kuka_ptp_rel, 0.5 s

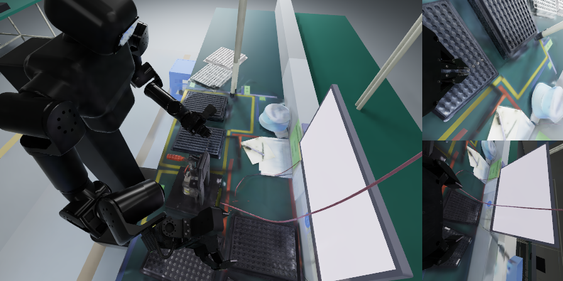R joints 3 -10 -15 -135 23 73 55, 468 -326 314, 79 23 -57, 27 -96 -2, 107. L joints 20 25 -26 -108 71 3 76, 296 255 42, 32 38 -87, 76 -65 0, 8. Camera 426 -473 913, -10 62 -78, 99 16 1

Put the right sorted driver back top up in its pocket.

L: PTP_REL {A1 -3.42, A2 0.28, A3 7.50, A4 2.35, A5 16.40, A6 11.28, A7 1.05}
L: GRIP(5.4)
